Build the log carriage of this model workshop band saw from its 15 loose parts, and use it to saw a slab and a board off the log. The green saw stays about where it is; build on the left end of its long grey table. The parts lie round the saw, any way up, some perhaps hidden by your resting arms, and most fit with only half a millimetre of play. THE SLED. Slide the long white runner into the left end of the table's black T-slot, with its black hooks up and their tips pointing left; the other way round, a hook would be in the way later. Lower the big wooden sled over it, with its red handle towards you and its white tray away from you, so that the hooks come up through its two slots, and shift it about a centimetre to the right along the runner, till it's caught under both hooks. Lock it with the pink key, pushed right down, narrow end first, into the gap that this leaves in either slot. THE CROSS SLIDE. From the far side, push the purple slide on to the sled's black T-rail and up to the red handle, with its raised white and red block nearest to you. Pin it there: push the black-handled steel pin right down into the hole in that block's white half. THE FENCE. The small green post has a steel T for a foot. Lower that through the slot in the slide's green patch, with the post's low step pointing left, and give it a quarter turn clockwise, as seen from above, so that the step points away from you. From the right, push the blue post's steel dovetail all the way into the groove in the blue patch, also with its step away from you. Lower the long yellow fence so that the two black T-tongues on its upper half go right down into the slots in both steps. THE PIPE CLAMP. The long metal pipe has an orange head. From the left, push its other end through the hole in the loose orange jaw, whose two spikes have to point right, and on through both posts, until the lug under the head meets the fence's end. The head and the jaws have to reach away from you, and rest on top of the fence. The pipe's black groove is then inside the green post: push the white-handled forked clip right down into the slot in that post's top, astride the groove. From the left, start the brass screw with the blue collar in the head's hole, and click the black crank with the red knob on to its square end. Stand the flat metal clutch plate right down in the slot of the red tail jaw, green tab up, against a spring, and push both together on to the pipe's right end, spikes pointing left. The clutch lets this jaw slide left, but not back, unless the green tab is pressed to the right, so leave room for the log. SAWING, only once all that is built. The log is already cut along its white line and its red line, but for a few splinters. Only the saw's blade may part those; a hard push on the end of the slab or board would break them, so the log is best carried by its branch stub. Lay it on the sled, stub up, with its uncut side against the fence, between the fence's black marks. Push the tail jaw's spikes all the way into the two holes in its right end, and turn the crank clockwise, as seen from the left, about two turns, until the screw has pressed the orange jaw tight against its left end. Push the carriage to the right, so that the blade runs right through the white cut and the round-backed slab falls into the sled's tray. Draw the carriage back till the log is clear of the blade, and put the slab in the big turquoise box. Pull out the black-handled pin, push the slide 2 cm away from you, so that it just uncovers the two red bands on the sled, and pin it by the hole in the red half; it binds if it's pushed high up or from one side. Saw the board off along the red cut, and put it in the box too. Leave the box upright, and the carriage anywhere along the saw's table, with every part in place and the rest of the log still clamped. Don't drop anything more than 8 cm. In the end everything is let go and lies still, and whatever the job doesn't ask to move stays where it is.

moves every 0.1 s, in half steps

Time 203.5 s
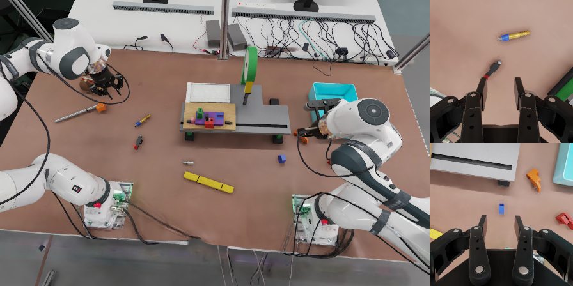C567 R595697343497596528599500512042e669644228 L392704395501600500585499553035e355614282

R496500508494500496500
R498502506494500496500
R498502502
hold
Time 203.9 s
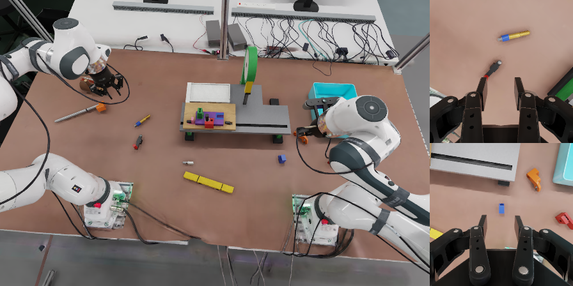C567 R594696344497596527599499512042e668642229 L392704395501600500585499553035e355614282

hold
hold
R500510502
R502518502
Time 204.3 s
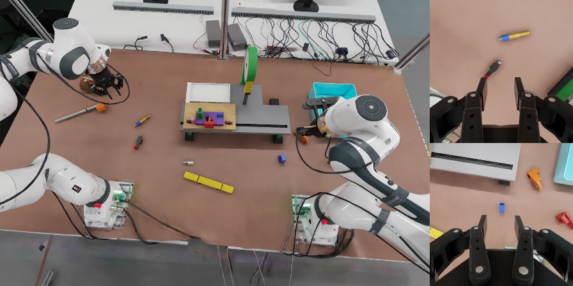C567 R594697344498596527599499512042e667641229 L392704395501600500585499553035e355614282

R502534502
R500548502
R500578502
R500602500
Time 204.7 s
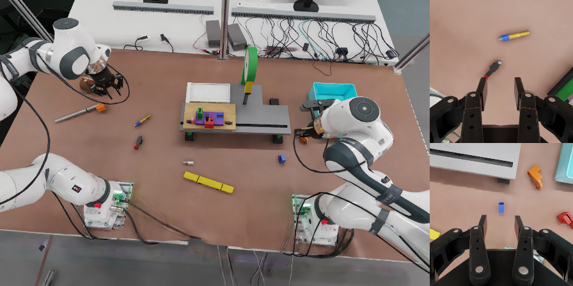C567 R594703344498597525599498512042e666640229 L392704395501600500585499553035e355614282

R502620498
R504630498
R504612498
R506594498
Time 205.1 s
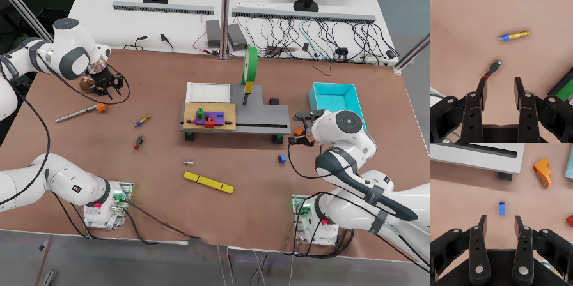C567 R595719345499597525599497512042e668639233 L392704395501600500585499553035e355614282

R504596500e788614816
R486574493500500506500e780622804
R471564481499496510500e738622768
R467548478499496510500e675616708
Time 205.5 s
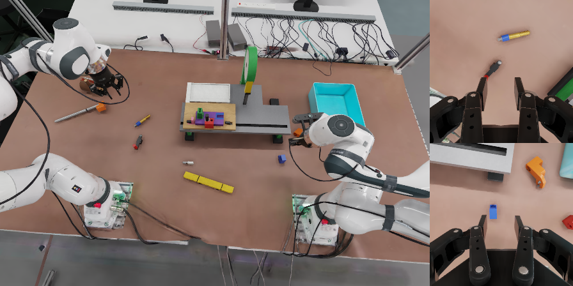C567 R598728346503597525599495511042e689642256 L392704395501600500585499553035e355614282

R467526480501496512500e609596631
R477504485504498510500
R496494496508500506500e526542501
R504496500508502502500e515528485
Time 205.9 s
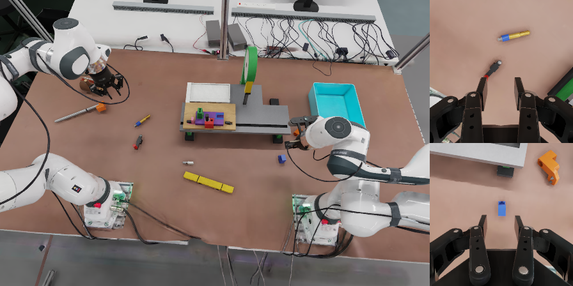C567 R594730344499597523599498513042e700650271 L392704394501600500585499553035e355614282

R504500498506502502500e511522487
R502500496506500502500
R500500494506500502500
R496500494506498502500
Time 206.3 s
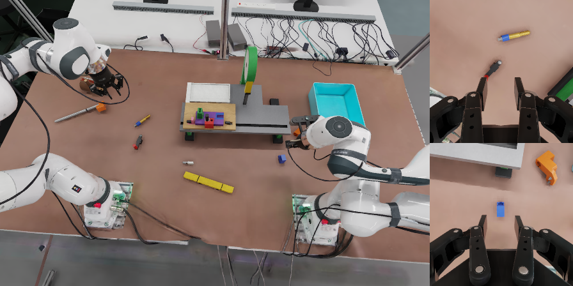C567 R595730345499597523599498511042e700650270 L392704394501600500585499553035e355614282

R496500492506498502500
R496500492506498502500
R496500492506498502500
R496500492506498502500
R496500492506498502510
R496502492506498502510
R496502492504498502510
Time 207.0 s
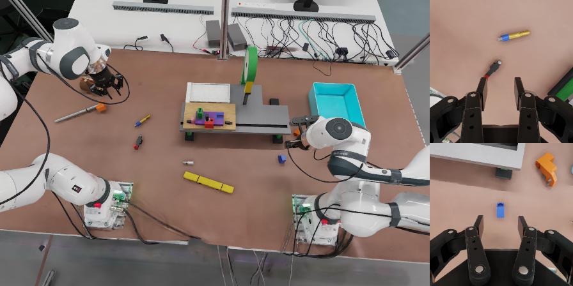C567 R595730345499597525599498512052e700651270 L392704394501600500585499553035e355614282

R496502492
R496500494
R498500496
R498502496
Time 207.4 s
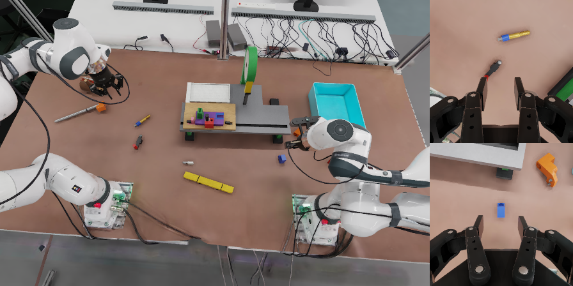C567 R595730345498597526599499513052e701653270 L392704394501600500585499553035e355614282

R498502496
R498502496
R498502496
R498502496
R496502496
R496502496
R496502496
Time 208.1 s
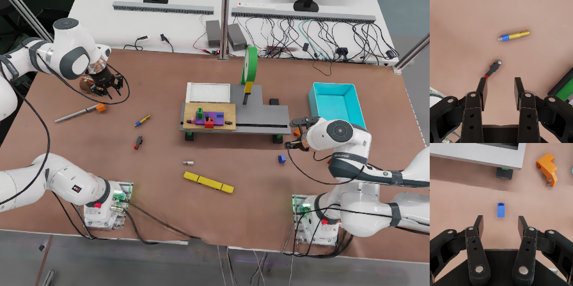C567 R595730344498597526599498513052e702653271 L392704394501600500585499553035e355614282

hold
hold
R502502498e500500498
R508506496496504500500e496492490
R516508491490510499500e487482477
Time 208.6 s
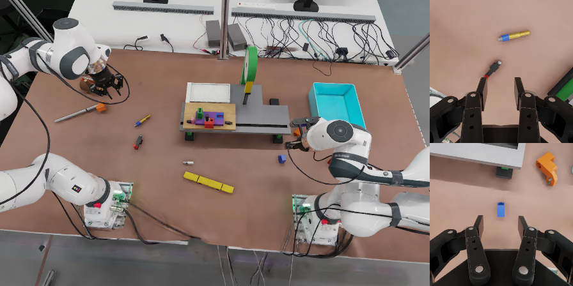C567 R595730344498597526599498512052e702654270 L392704394501600500585499553035e355614282

R525512485484516497500e474468459
R537516478478522497500e459452440
R549520474472528495500e440434423
R555524471468532494500e418414412
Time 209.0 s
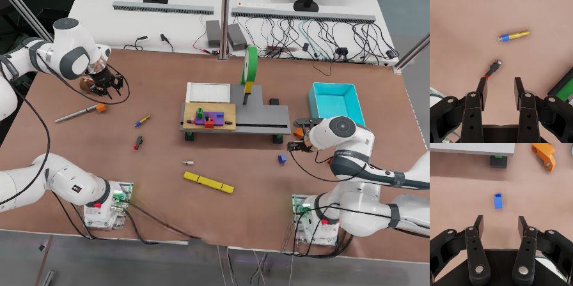C567 R598731340499599516600501501052e700652264 L392704394501600500585499553035e355614282

R556528467462534494500e397398409
R550530465458538494500e378386416
R540532466456544498500e360378429
R529530473456548504500e345376444
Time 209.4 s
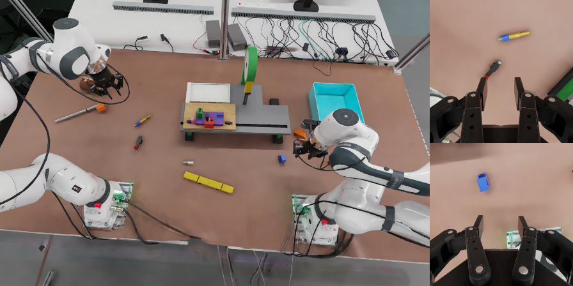C567 R605734332500600496598499481052e688643251 L392704394501600500585499553035e355614282

R517528479456552508500e334376462
R509526490457556512500e327378483
R500526500457560516500e324384505
R493526512459562522500e325390529
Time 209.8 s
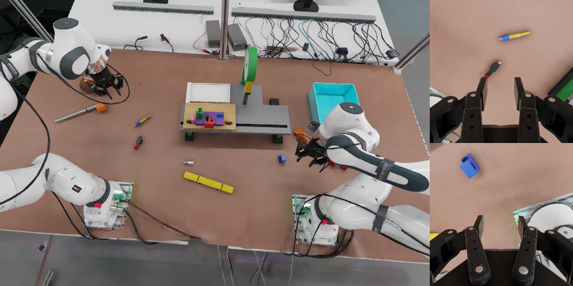C567 R606737326488596476589500455052e669632243 L392704395501600500585499553035e355613282

R487528525463564524500e330398551
R484530537467566526500e339406570
R484532549469568528500e350416588
R485532561473568527500e367426603
